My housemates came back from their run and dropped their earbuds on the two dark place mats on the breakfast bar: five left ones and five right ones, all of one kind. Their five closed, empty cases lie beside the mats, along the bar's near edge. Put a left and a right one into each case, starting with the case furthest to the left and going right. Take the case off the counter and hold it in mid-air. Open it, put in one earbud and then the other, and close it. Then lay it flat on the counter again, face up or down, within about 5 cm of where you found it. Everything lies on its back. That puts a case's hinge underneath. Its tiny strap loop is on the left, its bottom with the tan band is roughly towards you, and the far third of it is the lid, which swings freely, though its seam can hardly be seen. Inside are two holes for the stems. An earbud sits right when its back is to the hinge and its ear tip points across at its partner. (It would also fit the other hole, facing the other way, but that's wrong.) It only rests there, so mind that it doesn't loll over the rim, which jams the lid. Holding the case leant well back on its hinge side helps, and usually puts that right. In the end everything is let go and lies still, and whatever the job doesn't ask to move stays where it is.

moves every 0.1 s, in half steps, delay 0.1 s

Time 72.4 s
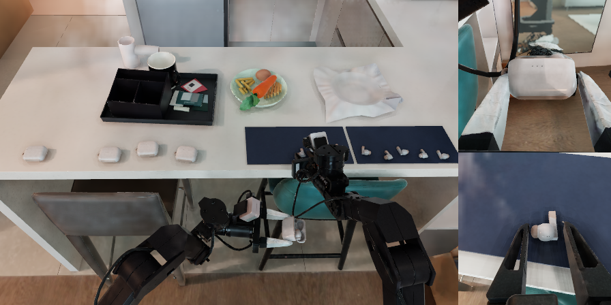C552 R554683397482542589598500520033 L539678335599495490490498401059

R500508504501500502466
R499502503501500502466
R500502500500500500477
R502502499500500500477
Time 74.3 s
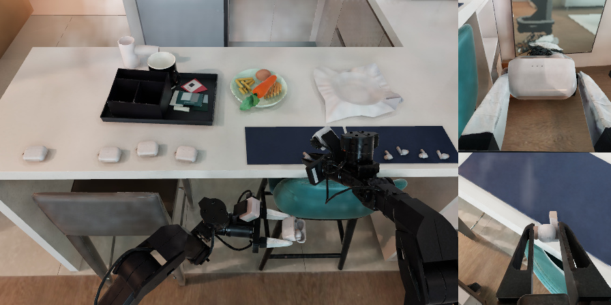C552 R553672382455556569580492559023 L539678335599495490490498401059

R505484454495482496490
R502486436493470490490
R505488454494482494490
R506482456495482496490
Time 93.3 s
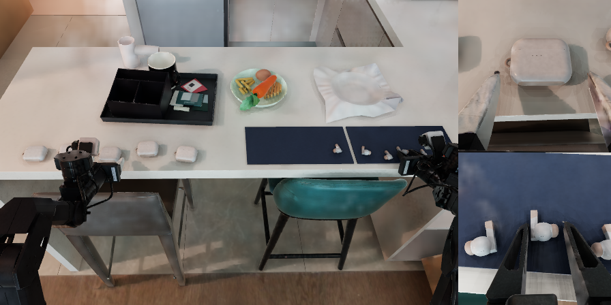C552 R630684401490541590599499511033 L415682391501543590600500500077

R500504500 L497506515
L495508516
L496510518
L497508515
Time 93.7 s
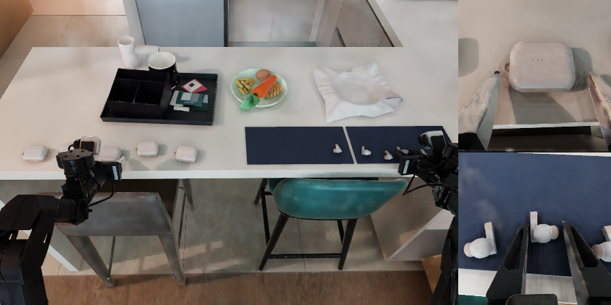C552 R630684401490541591599499511033 L415684393501543590600500500077

R500504500500500500466 L497504511502500499460
R500504500500500500466 L497502506502500499460
R500502500500502500477 L497500504501500502460
R500502500500500500477 L497500504501500502460
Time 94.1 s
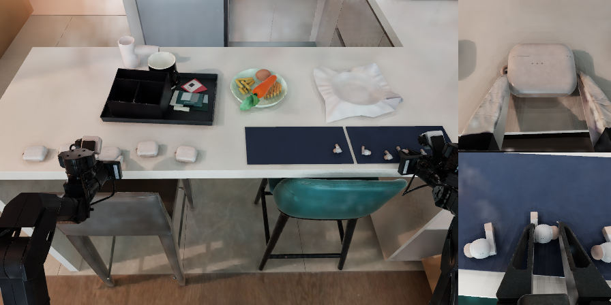C552 R630684401490541591599499511023 L415684395501543590600500499059

R500502500500500500477 L497498504500500500460
L497500504500500500460
L496498502
hold
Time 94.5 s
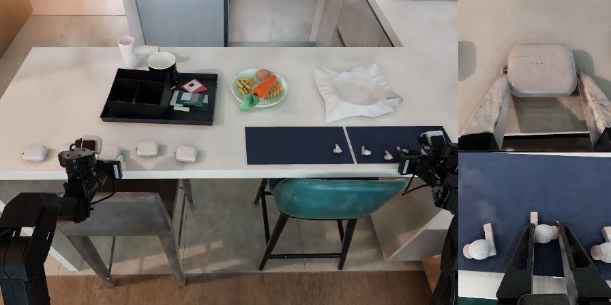C552 R630684401491541591599499511023 L415684395501543590600500499059

hold
hold
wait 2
R503474496496490497490 L500470500504510498490
R506448494493480495490 L503440501506522494490
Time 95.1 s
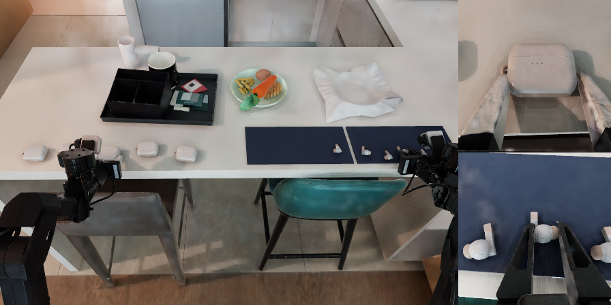C552 R630684401489542590599499512023 L415684395502543590600499498059

R485430485493474492490 L519426490510528493490
R465418478499468489490 L540422481513532491490
R447438469498470492490 L560456472509530491490
R444456469500478491490 L567486468506524494490
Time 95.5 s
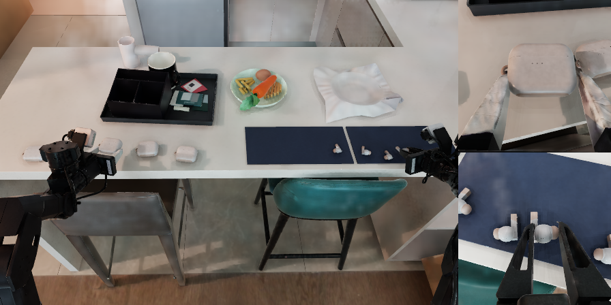C552 R625677397474550583595496532023 L420673393523537590597494478059

R443472462498480492490 L574504465504524495490
R455478472498486496490 L558508473502518495490
R459478470498486496490 L554504473502516495490
R451476465499482494490 L565498469506520494490
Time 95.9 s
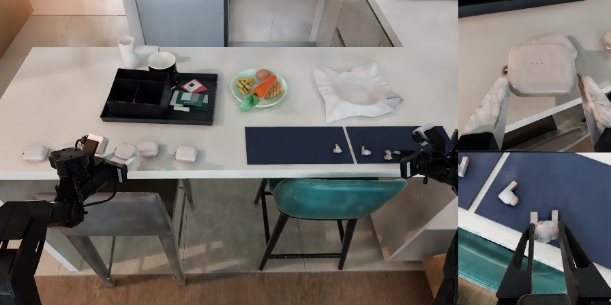C552 R616674390466554577590494543023 L432673388536534587593492464059

R443476462499480494490 L578500463505524493490
R456474474500486496490 L557502471502518495490
R458476473499486494490 L554504473503516496490
R451478465499482494490 L565502469504520495490
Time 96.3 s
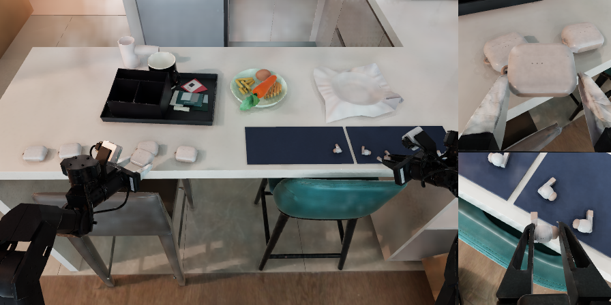C552 R607673384459557571584493554023 L443673383548530582587490452059

R442478461497480495490 L578506463503524494490
R461478474500486496490 L554506473502516495490
R461478474500486496490 L549508473502516495490
R452480467499482494490 L560508468503520494490
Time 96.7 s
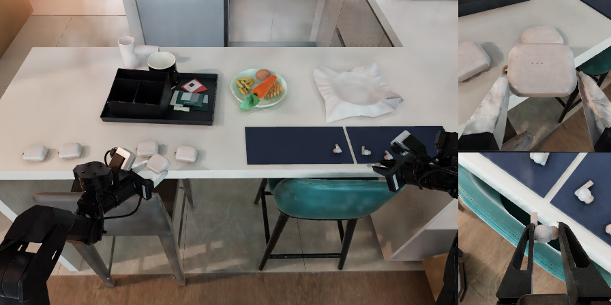C552 R598671377453561564577492563023 L455673377559525577580490441059

R443480462499480494490 L575510462503524494490
R459478474500486496490 L555510472500518496490
R463480474500486496490 L551508472500516496490
R458482468499484494490 L561506469502520495490
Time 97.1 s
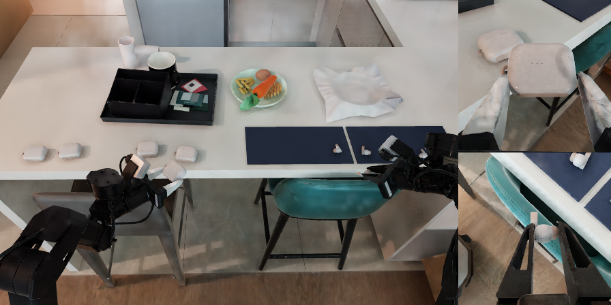C552 R589671371449565556569493572023 L466674372570521569572489431059

R449478464499482494490 L575508462503524494490
R460480476502486495490 L553510471503516496490
R463482477502486495490 L549510473501516497490
R458484468499484494490 L561506469502520495490
